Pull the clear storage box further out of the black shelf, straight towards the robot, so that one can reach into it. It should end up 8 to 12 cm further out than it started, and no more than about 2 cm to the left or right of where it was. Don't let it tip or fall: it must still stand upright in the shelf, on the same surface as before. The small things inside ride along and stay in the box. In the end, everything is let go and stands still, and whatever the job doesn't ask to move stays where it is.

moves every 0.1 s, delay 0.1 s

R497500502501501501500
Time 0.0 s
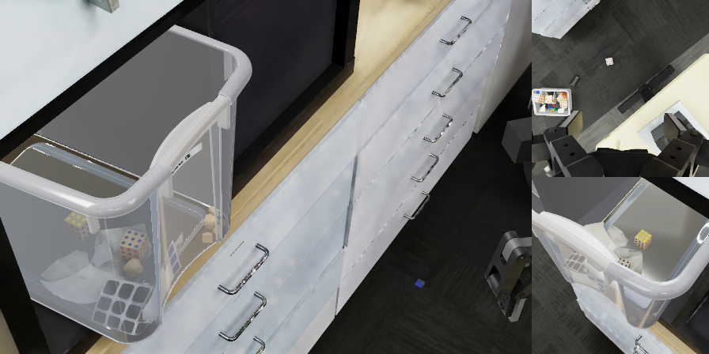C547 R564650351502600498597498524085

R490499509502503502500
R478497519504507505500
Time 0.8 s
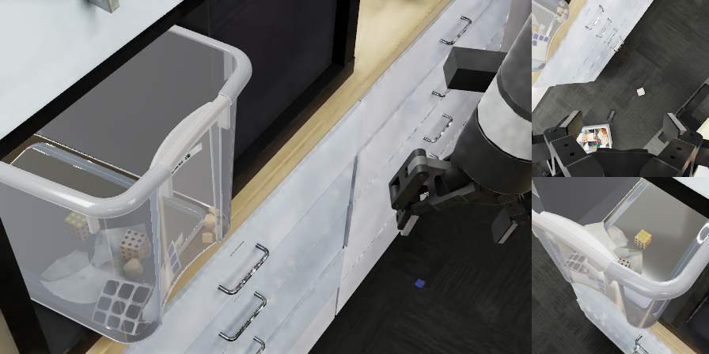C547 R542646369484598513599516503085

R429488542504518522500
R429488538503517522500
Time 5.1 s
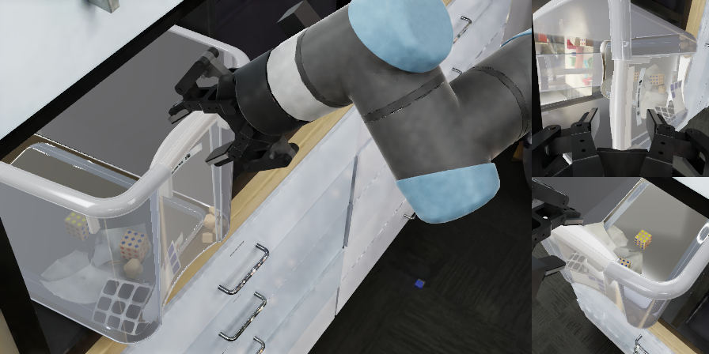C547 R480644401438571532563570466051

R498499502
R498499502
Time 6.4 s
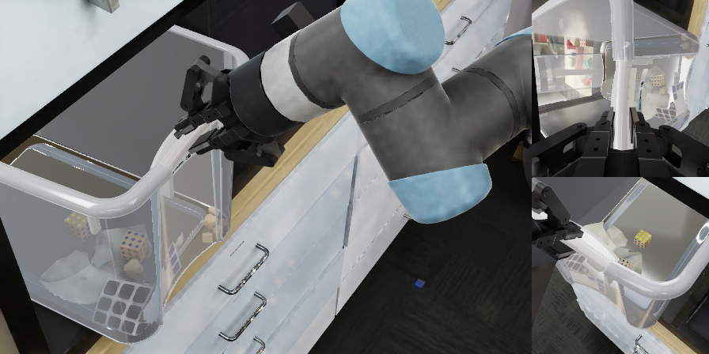C547 R479645401438571532563570467015

hold
R505499497
R509499493
R513499491
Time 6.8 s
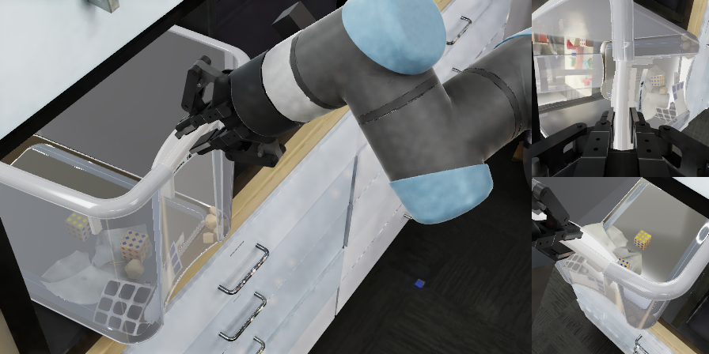C547 R479645401438571532563570467015

R514499490
R514499490
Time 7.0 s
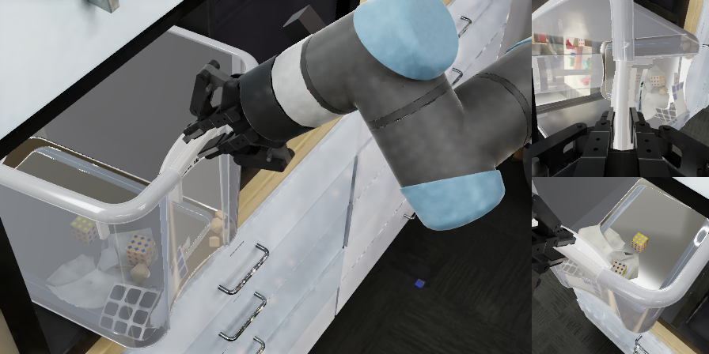C547 R482645399438571533563570467015

R514500489
R514500490
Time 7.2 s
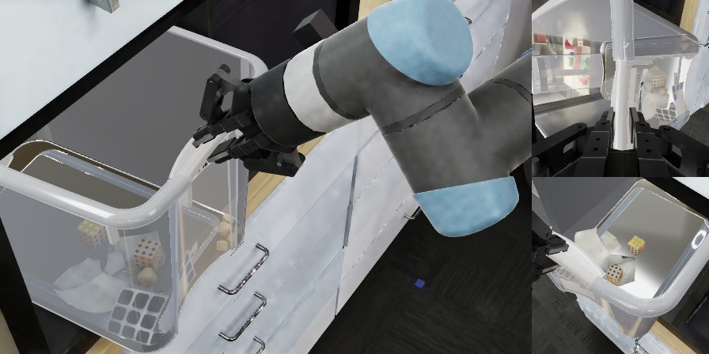C547 R484645398438571533563570467015

R514500490
R509500493
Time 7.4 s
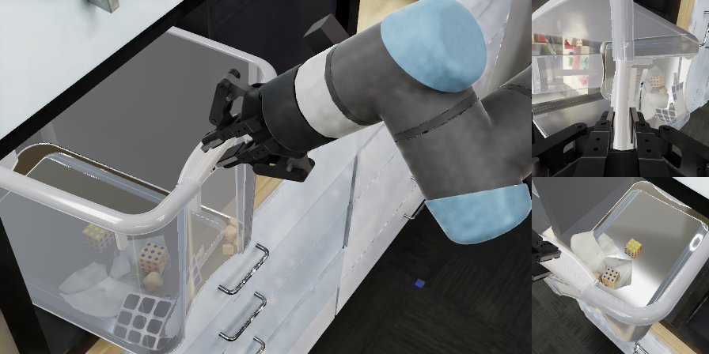C547 R486645396438571533563570467015

R508500493
R508500493
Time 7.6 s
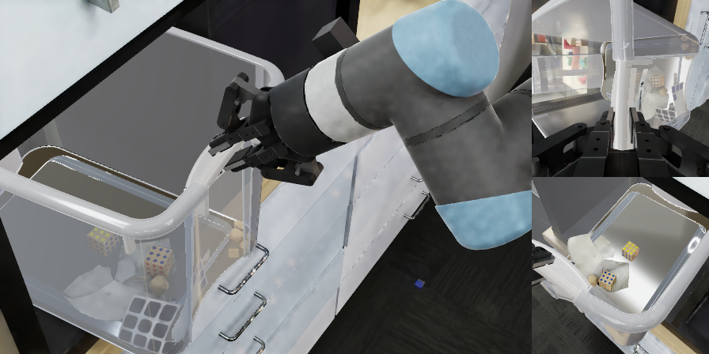C547 R488645395438571533563570467015

R510500492
R509500493
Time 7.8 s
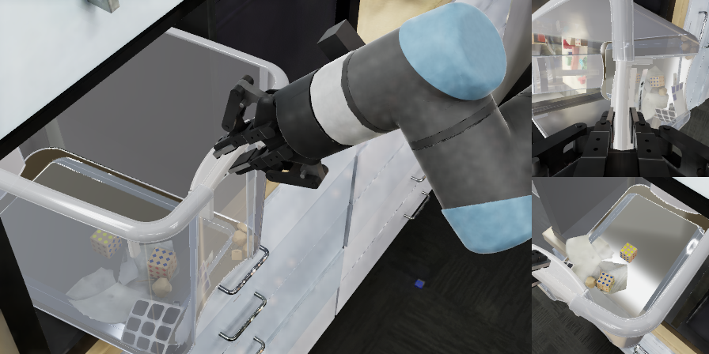C547 R490645394438571533563570467015

R509500494
R508500494
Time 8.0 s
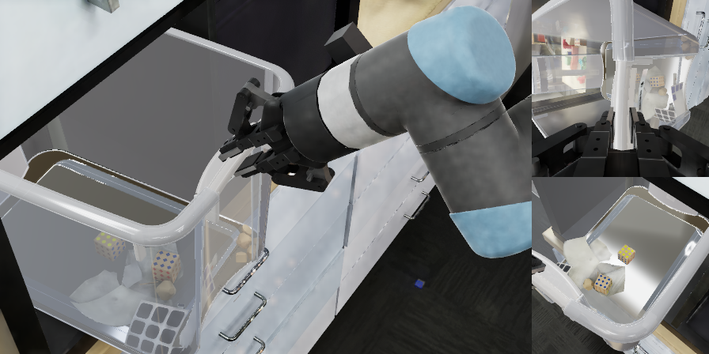C547 R491645393438571533563570467015

R507500494
R506500494
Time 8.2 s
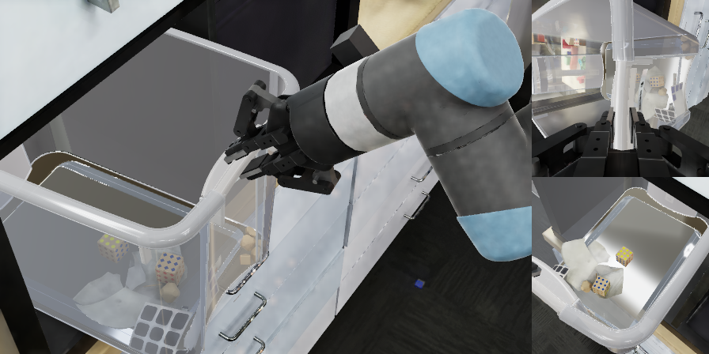C547 R492645392438571533563570467015

R506500495
R506500496
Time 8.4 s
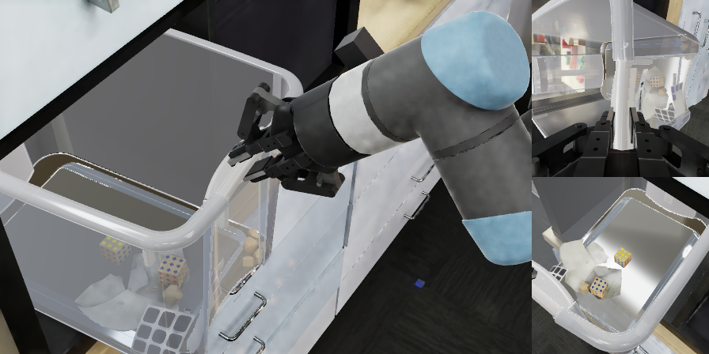C547 R493645391438571533563570467015

R505501496
R505501496
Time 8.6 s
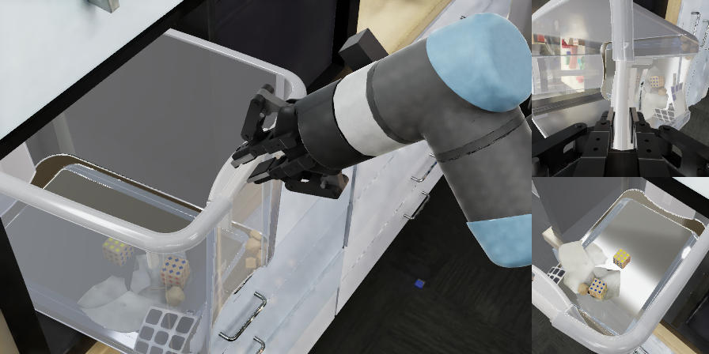C547 R494645391438571533563570467015

R504500496
R504500497
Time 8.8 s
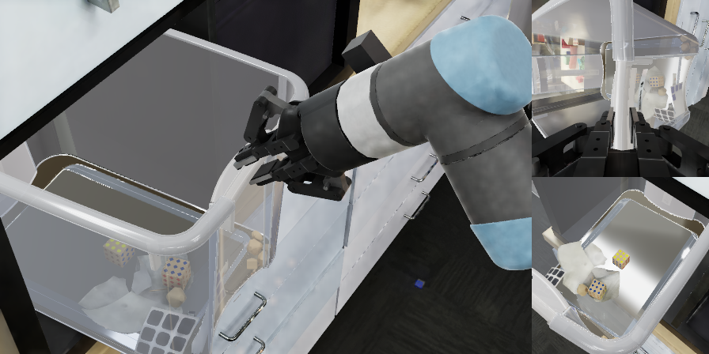C547 R495645390438571533563570467015

R504501497
R504501497
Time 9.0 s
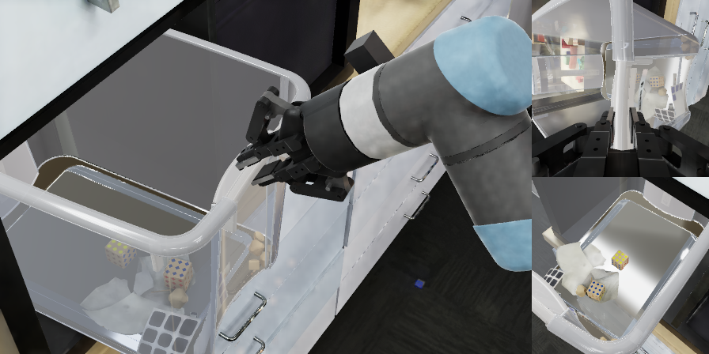C547 R495645390438571533563570467015

R504500496
R503500497
